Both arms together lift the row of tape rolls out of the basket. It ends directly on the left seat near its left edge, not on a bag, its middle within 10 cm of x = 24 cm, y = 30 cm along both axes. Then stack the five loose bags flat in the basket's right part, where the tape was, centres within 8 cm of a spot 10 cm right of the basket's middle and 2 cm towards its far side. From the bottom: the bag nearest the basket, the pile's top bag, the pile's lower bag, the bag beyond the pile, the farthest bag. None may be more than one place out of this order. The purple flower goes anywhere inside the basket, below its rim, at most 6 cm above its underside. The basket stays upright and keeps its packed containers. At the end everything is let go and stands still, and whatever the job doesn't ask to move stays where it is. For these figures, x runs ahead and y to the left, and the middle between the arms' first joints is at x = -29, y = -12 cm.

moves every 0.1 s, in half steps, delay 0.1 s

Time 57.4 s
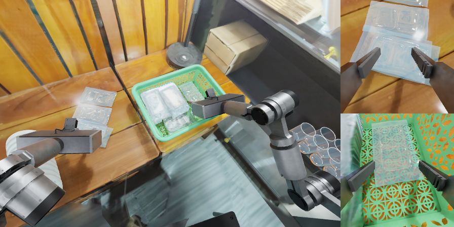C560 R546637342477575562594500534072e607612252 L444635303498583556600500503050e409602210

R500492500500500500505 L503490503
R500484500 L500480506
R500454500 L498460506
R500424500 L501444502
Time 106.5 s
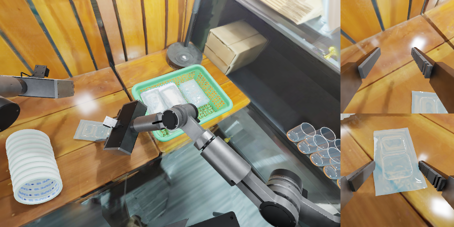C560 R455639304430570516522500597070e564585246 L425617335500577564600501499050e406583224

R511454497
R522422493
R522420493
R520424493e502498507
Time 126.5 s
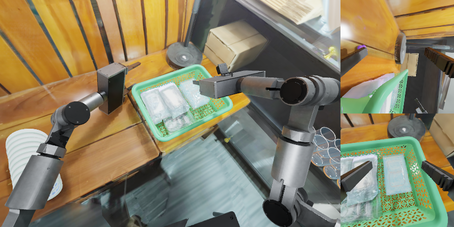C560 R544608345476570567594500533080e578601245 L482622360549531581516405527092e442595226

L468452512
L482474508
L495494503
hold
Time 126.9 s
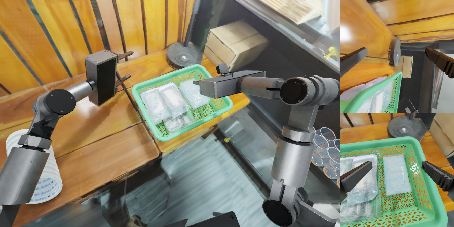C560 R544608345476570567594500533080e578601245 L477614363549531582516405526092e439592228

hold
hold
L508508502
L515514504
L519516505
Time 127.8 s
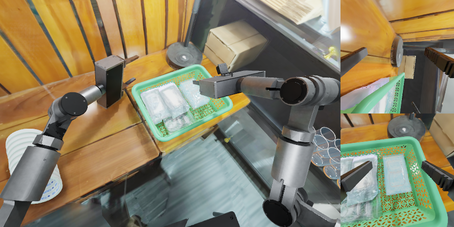C560 R544608345476570567594500533080e578601245 L482620364548531582516405526092e443591229

L517516505501498498500
L517518505
L517520505
L510512503
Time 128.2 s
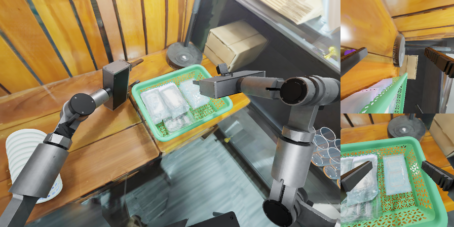C560 R544608345476570567594500533080e578601245 L486624365548530583516405526092e445589231

L503502503
L499504502
L502504501
L502504501
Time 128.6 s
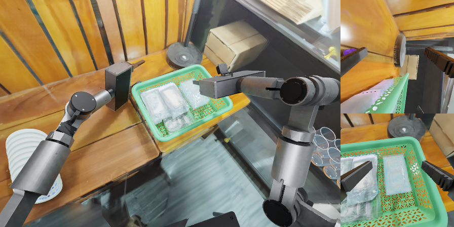C560 R544608345476570567594500533080e578601245 L487626365548530583515405526092e445587232

L500504500
L500502500
hold
hold
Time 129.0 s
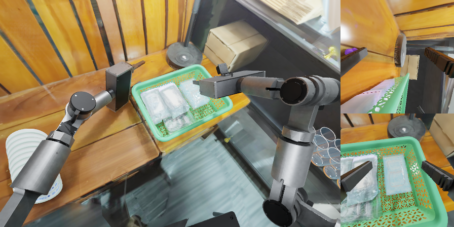C560 R544608345476570567594500533080e578601245 L487626365548530583515405526092e445587232

L498500493
L495500486
L491502485
L492504483
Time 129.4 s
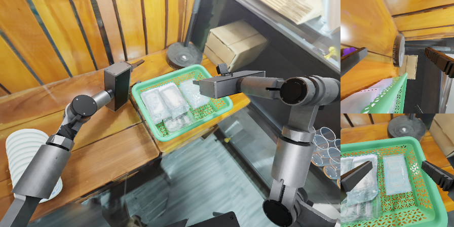C560 R544608345476570567594500533080e578601245 L486626364547530583515404526092e445591229

L492506483
L492502483
L492504483
L492502483
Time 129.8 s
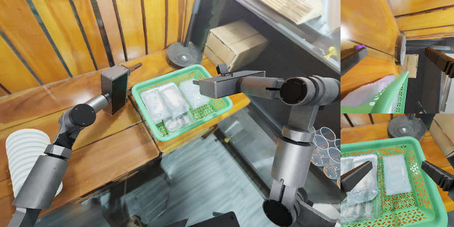C560 R544608345476570567594500533080e578601245 L484625361547529583515404526092e445596225

L494502490
L499504498
L499492502
L498480501
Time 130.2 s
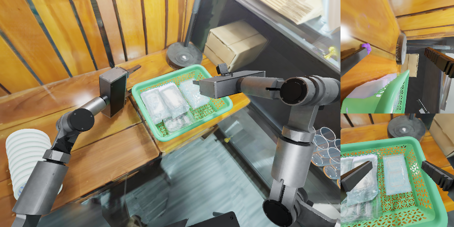C560 R544608345476570567594500533080e578601245 L484626359547530583515405526092e444598224

L484466506
L473458509
L468454512
L468454512
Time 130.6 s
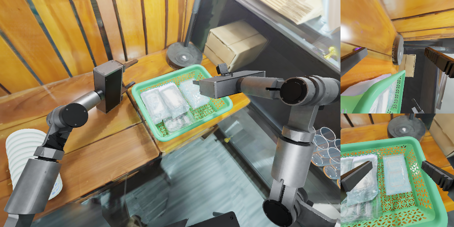C560 R544608345476570567594500533080e578601245 L480619360548530583515405526092e443597225

L482474506
L496494501
hold
hold
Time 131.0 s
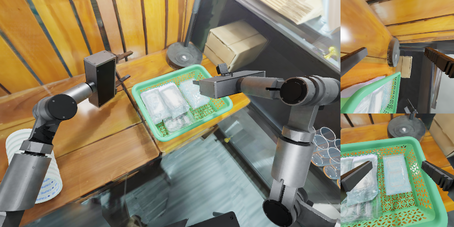C560 R544608345476570567594500533080e578601245 L477613362547529583515404525092e441595226

hold
L505508503
L511516505
L515516506498500501500
L515518506
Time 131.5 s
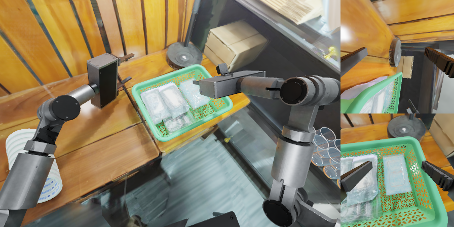C560 R544608345476570567594500533080e578601245 L478616362547531583515405526092e441595227

L515516506
L515516506
L515518506
L515518506
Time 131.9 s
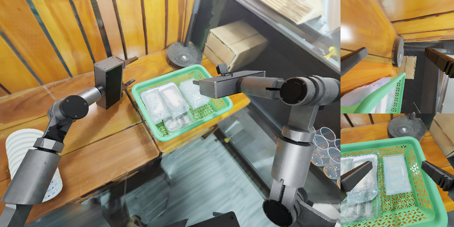C560 R544608345476570567594500533080e578601245 L481621363547531582516405527092e443593228

L515516506
L515516506
L515518506
L517518505
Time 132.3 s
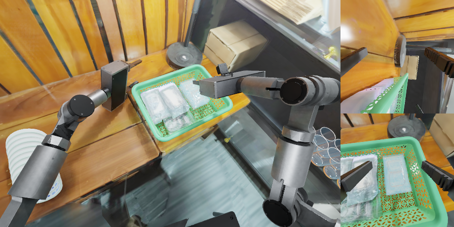C560 R544608345476570567594500533080e578601245 L485626364547532582516405527092e444590230

L510508503
L503500503
L501506502
L502506501
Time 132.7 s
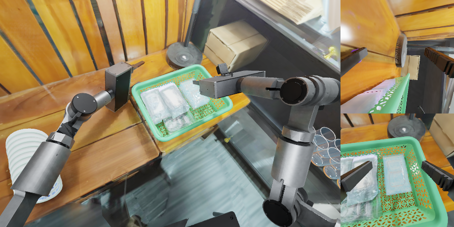C560 R544608345476570567594500533080e578601245 L486627365547531583516405527092e445587231

L502504501
hold
hold
L496500493
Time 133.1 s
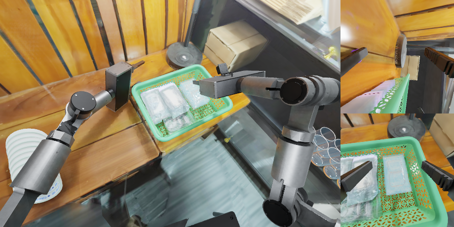C560 R544608345476570567594500533080e578601245 L487627366547530583516405526092e445586232

L493500486
L492504483
L492504483
L492502483
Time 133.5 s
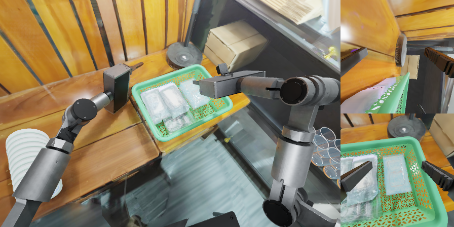C560 R544608345476570567594500533080e578601245 L485626363547530583515405526092e445592228

L493502486498500501500
L493502486
L492500483
L496502491
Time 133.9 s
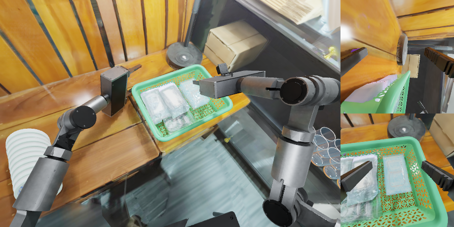C560 R544608345476570567594500533080e578601245 L484626359547531583516405527092e445597225

hold
L498490501
L498480501
L486466507
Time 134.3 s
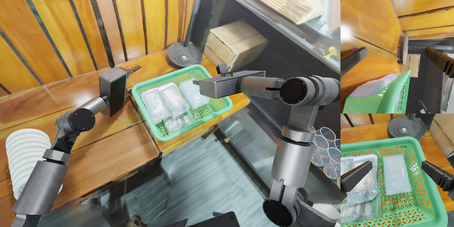C560 R544608345476570567594500533080e578601245 L483626358547532582516405528092e444598224

L472458511
L468454512
L468452512
L482474508
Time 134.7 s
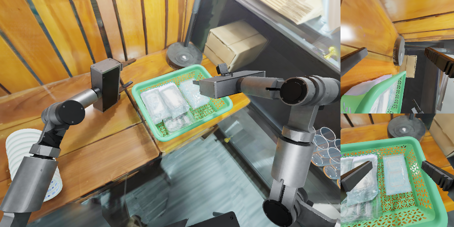C560 R544608345476570567594500533080e578601245 L478619360547533582516406528092e442596225

L495492503
hold
hold
hold
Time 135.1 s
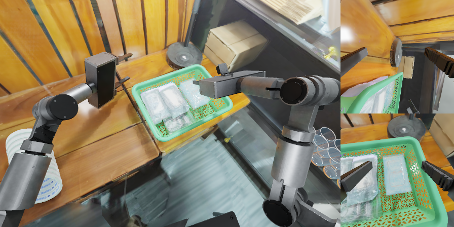C560 R544608345476570567594500533080e578601245 L476615361547532582517405528092e440595226

L500500500501502502500e500500500
L500500500504504507500e498498501
L501500498507506514500e493496502
L501504498509512523500e489494503
L501504498511516528500e486490507
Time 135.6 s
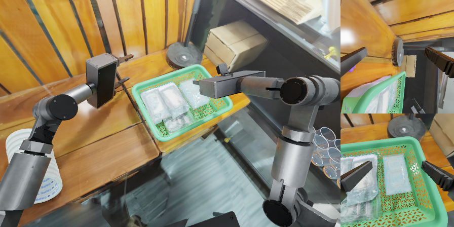C560 R544608345476570567594500533080e578601245 L476616361548533582525406524092e440594226

L499500496514518533500e484492504
L497504495517520537500e483492504
L495506495518522542500e482490506
L494508492518524544500e480488507
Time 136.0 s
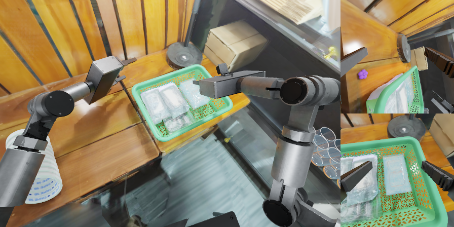C560 R544608345476570567594500533080e578601245 L476617360550537579551415507092e436592228

L492508492520526544500e480486507
L489508493521528545500e478486507
L487508493519528546500e478484507
L486508490520528544500e478484505
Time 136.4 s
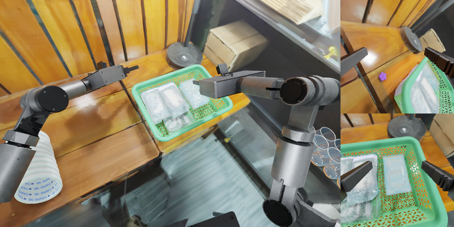C560 R544608345476570567594500533080e578601245 L475619358551543574577438483092e432589229

L486510490520528542500e478486505
L484512492518526542500e481486503
L484508492517526539500e483486504
L484508492516524535500e483486504
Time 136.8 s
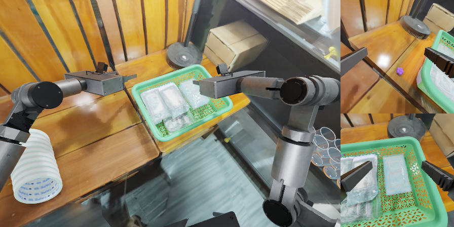C560 R544608345476570567594500533080e578601245 L472621356551549570586470459092e427586230

L484508492515522531500e483488502
L485508494512520526500e487490503
L489504495509516521500e491490504
L491502496507510514500e492494500
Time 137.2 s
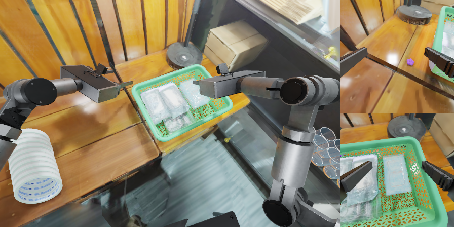C560 R544608345476570567594500533080e578601245 L468623354551554567582493444092e424583231

L494502498504506507500e494498500
Le498498501
hold
hold
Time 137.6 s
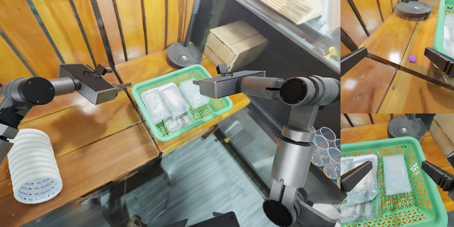C560 R544608345476570567594500533080e578601245 L468623354551555567580499440092e423583231

hold
hold
L505510497500502500460
L512518495500502500460
L514520493500500500460
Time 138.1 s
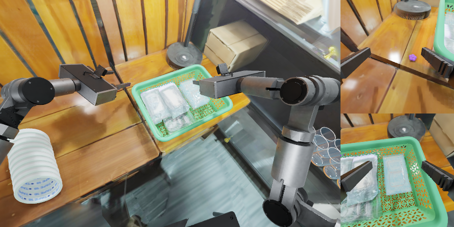C560 R544608345476570567594500533080e578601245 L468624354551555567580499440075e424583231

L514520493500500500472
L512520493500502500485
L512520493500502500495
L514520495
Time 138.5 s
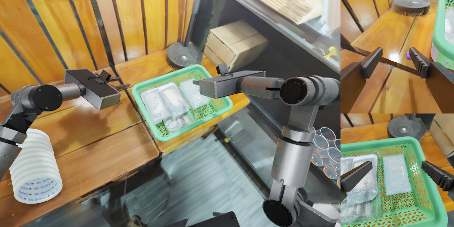C560 R544608345476570567594500533080e578601245 L470629352551555566579499439043e425585230

L514522495
L514520495
L512518495499502502500
L507512496
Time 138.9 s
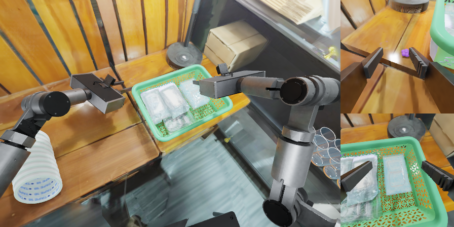C560 R544608345476570567594500533080e578601245 L473632351552555566579499439042e426587229

L507510496
L509512496
L509514496
L504508499
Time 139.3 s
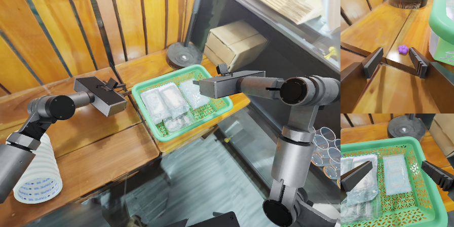C560 R544608345476570567594500533080e578601245 L475635350552555566579500438042e427589229

L506504502
L509504504
L509504506
L509502506
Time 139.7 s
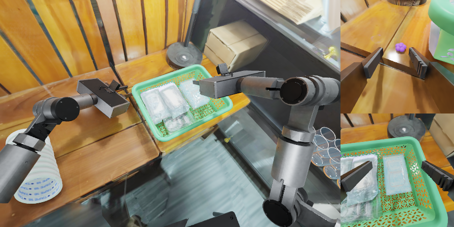C560 R544608345476570567594500533080e578601245 L477638350552555565579500438042e429589229

L509502504
L507502504
L505502503
L505502503
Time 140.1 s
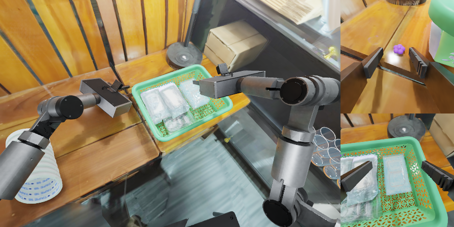C560 R544608345476570567594500533080e578601245 L478638351552556565579500438042e430587230

L505502503
L505500503
L503500503
L503502503
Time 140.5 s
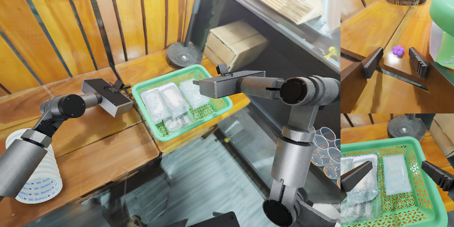C560 R544608345476570567594500533080e578601245 L479639352552555565579500438042e432586231

L506502502
L506500502
hold
L500502500
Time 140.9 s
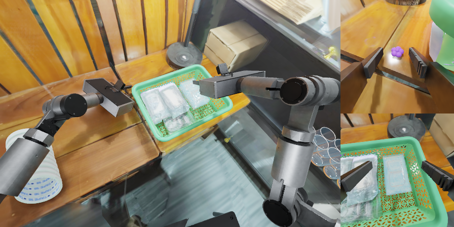C560 R544608345476570567594500533080e578601245 L480639352552555565579500438042e433586232

L500504500
L502504501
L501506498
L501506498
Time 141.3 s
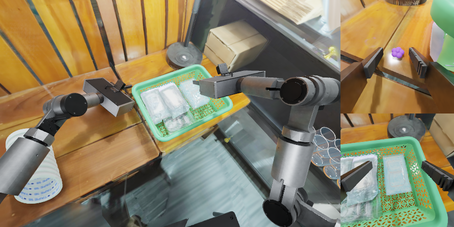C560 R544608345476570567594500533080e578601245 L480639353552555566579500438042e433585232

L500504500
hold
hold
hold
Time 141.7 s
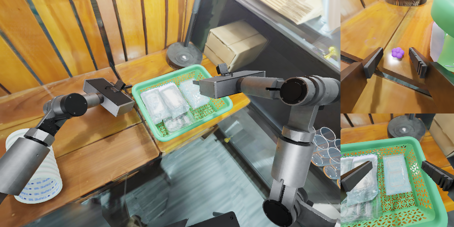C560 R544608345476570567594500533080e578601245 L480639353552555566579500438041e433585232

hold
L502496501
L501492502
L503496505
L505498505
L501500502500502500487
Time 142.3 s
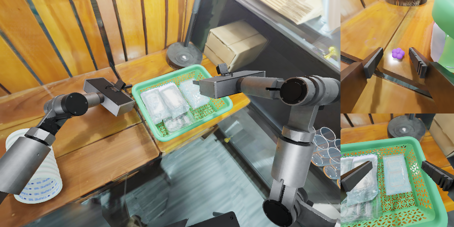C560 R544608345476570567594500533080e578601245 L481639353551555566579500438041e433585232

L499508498500502500487
L499504498501500498486
L500500500500500500491
L499500502500500500495
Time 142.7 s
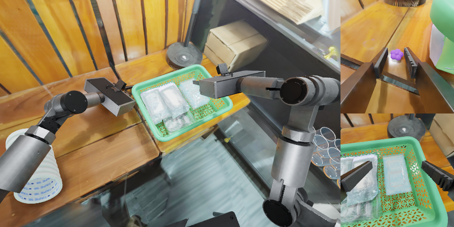C560 R544608345476570567594500533080e578601245 L481639353552555565578500438025e434584233

hold
hold
hold
L500500500500500500494
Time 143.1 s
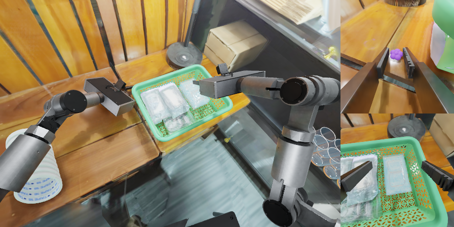C560 R544608345476570567594500533080e578601245 L481639353552555565578500437022e434584233

L500500500500500500494
hold
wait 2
L500496500500500500507
L499492502
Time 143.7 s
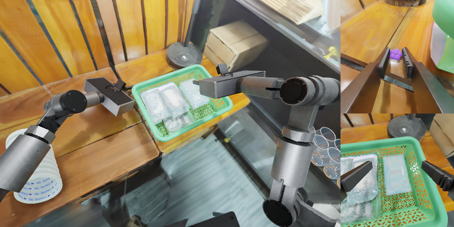C560 R544608345476570567594500533080e578601245 L481639353552555565578500438020e434584233

L496494499
L492494498
L484492500
L476488504
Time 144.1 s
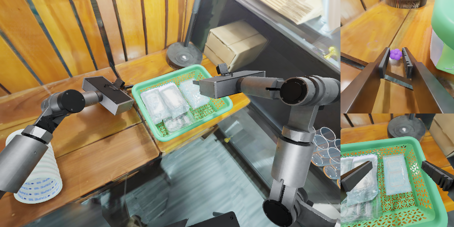C560 R544608345476570567594500533080e578601245 L479638353552555565578500438020e433584233

L485492502
L487492503
L478490505
L487492503
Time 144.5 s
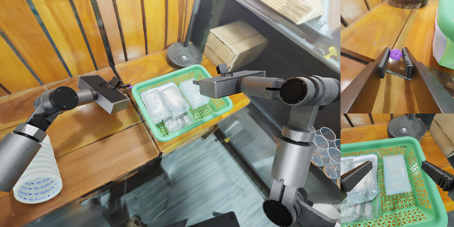C560 R544608345476570567594500533080e578601245 L476636354552555565578500437020e431583233

L486490505
L478488505
L487492503
L485464500
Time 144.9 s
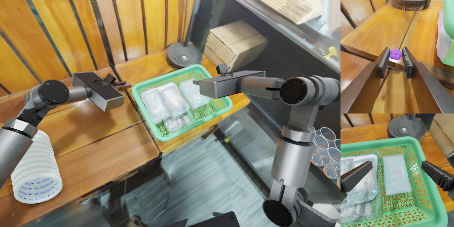C560 R544608345476570567594500533080e578601245 L472634355552555565578500438020e429581234

L477432500
L475420500
L475424500
L475424502
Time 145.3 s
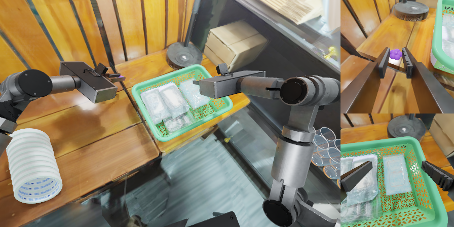C560 R544608345476570567594500533080e578601245 L468621354553555565578499438020e424579233

L473420499
L484454500
L496490501
hold
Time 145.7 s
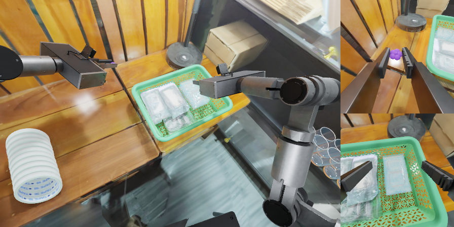C560 R544608345476570567594500533080e578601245 L463607355552554566578500438020e420574234

hold
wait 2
L507504496e502508499
L528516489497502503500e509516496
L552528476492502506500e521522497
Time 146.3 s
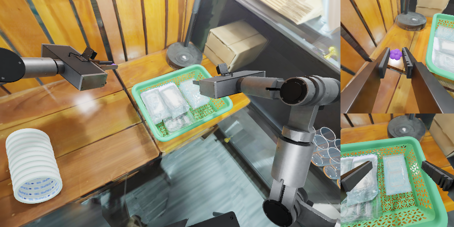C560 R544608345476570567594500533080e578601245 L465609354552555565578500438020e420576234

L573530465492502508500e530534495
L585530460491502510500e539540492
L590524457494498509500e544542491
L588512455496494507500e545546485
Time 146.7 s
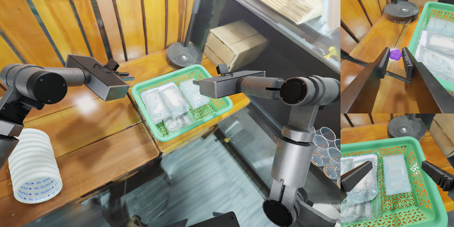C560 R544608345476570567594500533080e578601245 L481614347549562561578501437019e427582232

L584498456499492504500e548542483
L578482460502488501500e546540483
L567474466505486497500e542534482
L553468470506488493500e536530482
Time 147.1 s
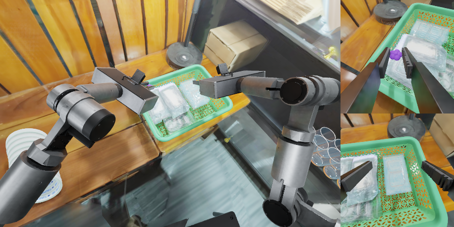C560 R544608345476570567594500533080e578601245 L498612338543563565583501444019e437591229

L539470477506490493500e526522486
L519482489503492497500e515512491
L505494495e507504498
hold
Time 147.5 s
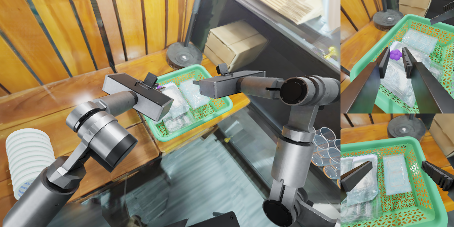C560 R544608345476570567594500533080e578601245 L505607334541559569586500450019e442595227

hold
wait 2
L500512500
L500524500
L500516500
